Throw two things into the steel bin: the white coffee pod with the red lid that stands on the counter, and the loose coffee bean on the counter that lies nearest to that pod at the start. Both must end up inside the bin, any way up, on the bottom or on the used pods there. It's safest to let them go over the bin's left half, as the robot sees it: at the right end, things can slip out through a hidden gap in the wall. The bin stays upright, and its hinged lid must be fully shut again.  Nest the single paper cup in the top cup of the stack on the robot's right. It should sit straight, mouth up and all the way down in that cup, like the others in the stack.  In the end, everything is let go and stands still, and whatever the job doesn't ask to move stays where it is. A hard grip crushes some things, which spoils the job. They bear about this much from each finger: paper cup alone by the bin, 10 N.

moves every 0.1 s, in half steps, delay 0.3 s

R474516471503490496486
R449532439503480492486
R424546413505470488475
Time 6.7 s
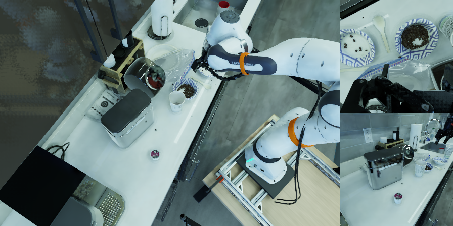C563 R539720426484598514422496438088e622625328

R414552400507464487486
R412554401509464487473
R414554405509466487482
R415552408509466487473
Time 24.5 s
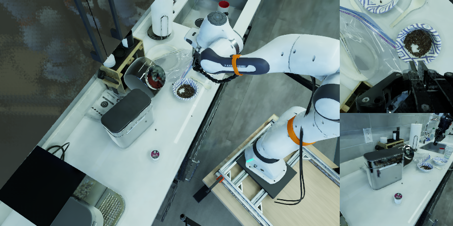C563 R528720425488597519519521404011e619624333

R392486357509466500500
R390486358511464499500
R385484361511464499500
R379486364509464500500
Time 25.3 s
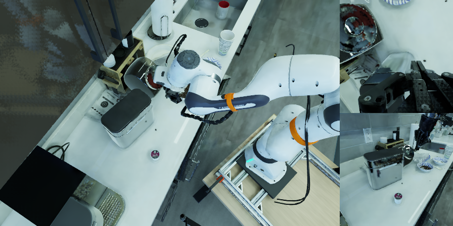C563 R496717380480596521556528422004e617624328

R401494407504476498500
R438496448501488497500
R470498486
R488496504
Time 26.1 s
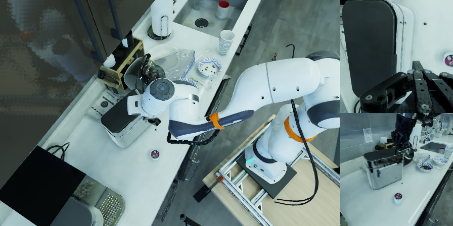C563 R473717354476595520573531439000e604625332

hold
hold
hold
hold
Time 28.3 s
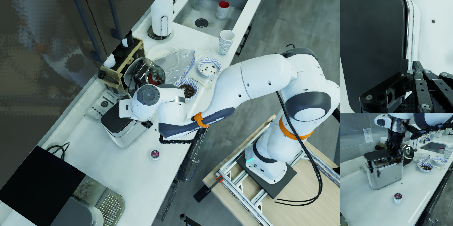C563 R465728357479595521571530436000e592629339

R493452504501498506500
R492446506505498509500
R491442509507498510500
R484432517513498516500
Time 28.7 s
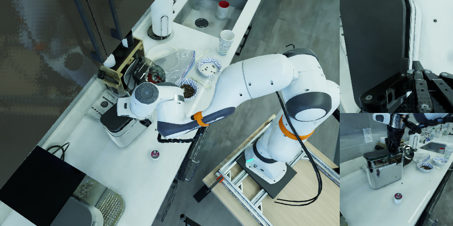C563 R463724357478595522570531436000e592628338

R480426526517498520500
R469422536521498523500
R461422542521498528500
R451430549521500528500
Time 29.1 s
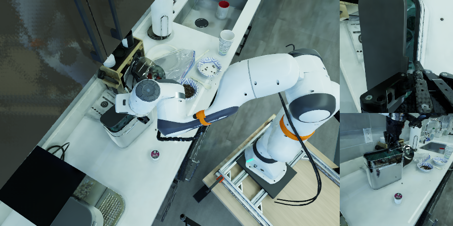C563 R461717359473593525569537438000e594628337

R444438553521500528500
R438452558519498524500
R429464558516498523500
R424480559513498521500
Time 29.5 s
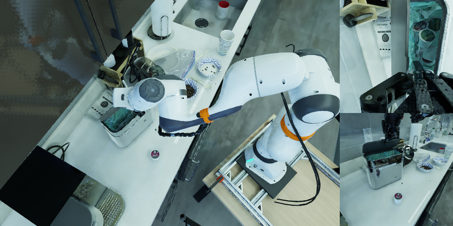C563 R455705365463586536564552443000e596627337

R420494559509498518500
R425504551504496512500
R430510544502496508500
R446508530500496504500
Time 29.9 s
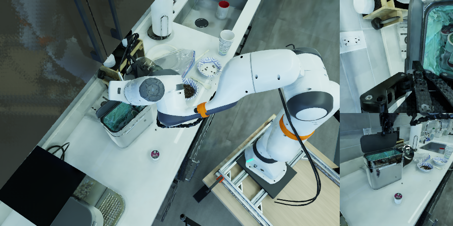C563 R447699374454577544557564448000e593628339

R458506519500496504500
R487498493496496502500
R513490473496496500500
R546488445487496488500
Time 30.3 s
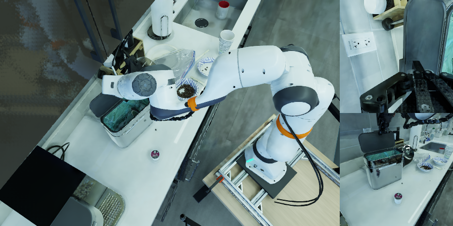C563 R439700381452575546555566449000e587631343

R575490422478496478500
R600498405469494464500
R613504400464494460500
R589506428474494471500
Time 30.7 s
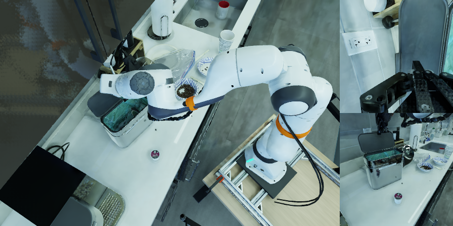C563 R439699379453577543556564447000e586631343

R558508455485492483500
R534510478493492490500
R522514486495494494500
R518512486496494496500
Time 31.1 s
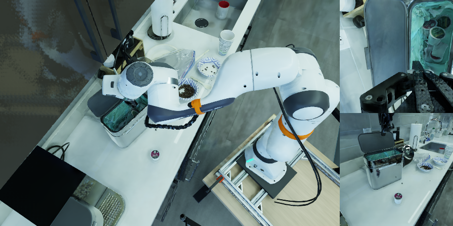C563 R451698368467589532564546439000e591629339

R516510487495494498500
R515506490496496497500
R511500495
R506496499
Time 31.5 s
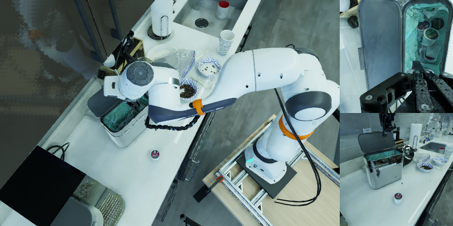C563 R453699366469590530566543439000e592628339

R503496501
hold
hold
R497502499
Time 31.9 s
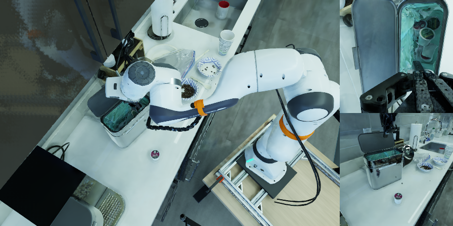C563 R454699365469591528568542439000e593628338

R496502497
R495502498
R495500498
R495500498
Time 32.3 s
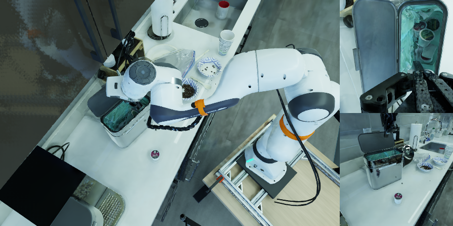C563 R455699366469591529567542439000e594628338

R496500500
R496500500
R526514458493500495514
R557528413487500487513
R586546378480500479525
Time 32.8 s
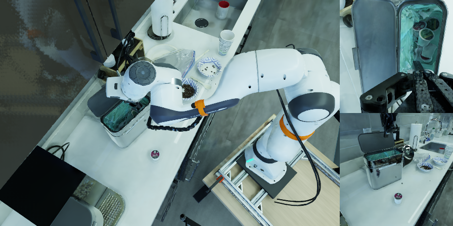C563 R455699365469591529568542439000e594628338

R608554363480500474515
R613572369479500472528
R611590383480500470519
R597618408482500473522
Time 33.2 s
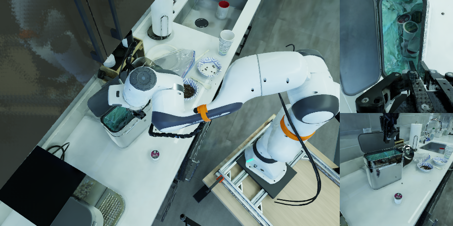C563 R460704353474594521570533436018e596627336

R582638427486500476513
R561654449487502479519
R542664463487502484512
R526672471486502485518
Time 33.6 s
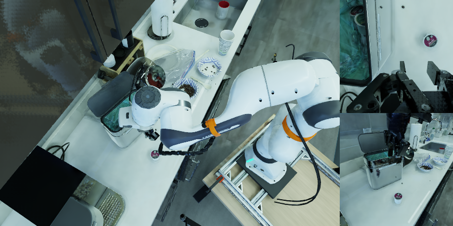C563 R474718335487599510574516434045e599626333

R517676476486504485511
R508624480490504489509
R498572487495504494500
R493526495
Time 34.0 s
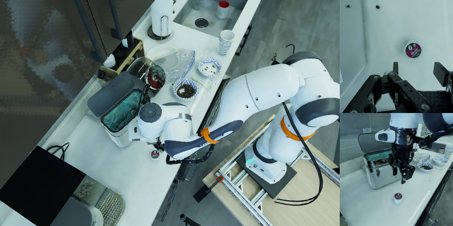C563 R482742330497600503575505435065e594628335

R489498501
R490490503
R490492503
R495494503
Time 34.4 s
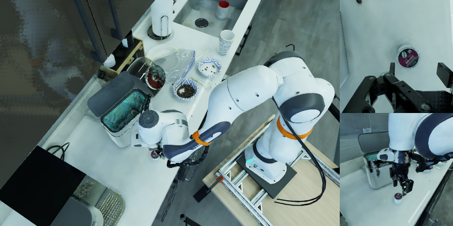C563 R484755328501600498575498434070e586631338

R497496504
R501498502
hold
hold
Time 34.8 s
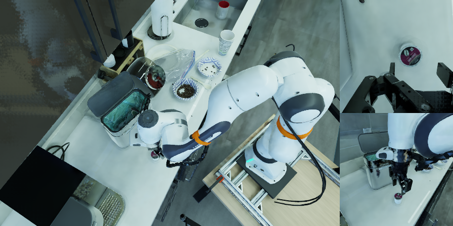C563 R482754328500600499574499433070e586631338

hold
hold
hold
hold
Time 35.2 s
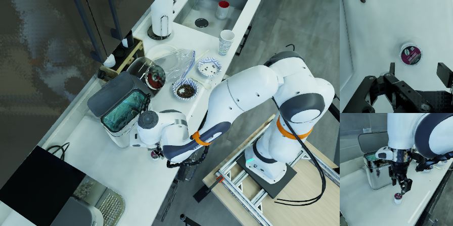C563 R482754328500600500574500433070e586631338

hold
hold
hold
hold
